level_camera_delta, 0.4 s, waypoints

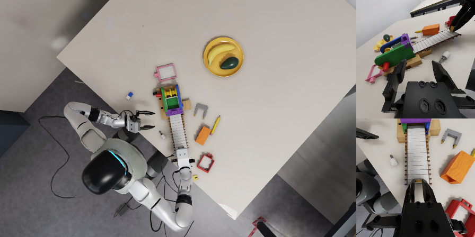R 14 1282 -96, -12 69 71, 99 0 16, 16. L -120 1263 42, 96 26 4, -7 40 -91, 61. Camera 1327, 0 100 4, 100 0 0

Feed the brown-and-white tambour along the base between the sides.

R498499513500500500484 L500500500500500500499
